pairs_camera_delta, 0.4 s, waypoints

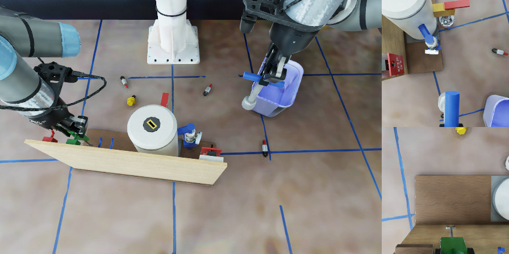R -325 16 581, -3 42 91, 99 11 -2, 35. L 174 -116 489, -6 43 90, 24 -87 43, 16. Camera 817, 4 -42 -91

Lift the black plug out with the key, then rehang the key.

R: position x=+58 y=-83 z=-103 rotation rx=-0.9 ry=+6.0 rz=+13.2 grip=-34 | L: rotation rx=+0.1 ry=+0.0 rz=+0.0 grip=-16
